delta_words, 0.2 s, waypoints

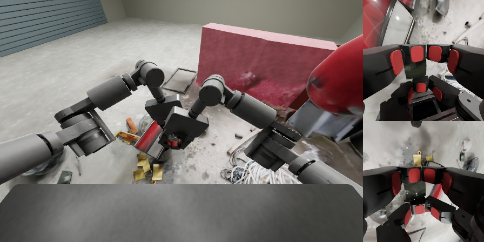R -70 650 347, -41 91 -4, -91 -41 4, 1. L -20 656 458, 26 96 5, 96 -26 -5, 0. Base. Camera 995, 0 77 64, 100 0 0

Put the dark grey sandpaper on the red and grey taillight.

R right 0 close 1 L right 0 tipaway 0 B505508499
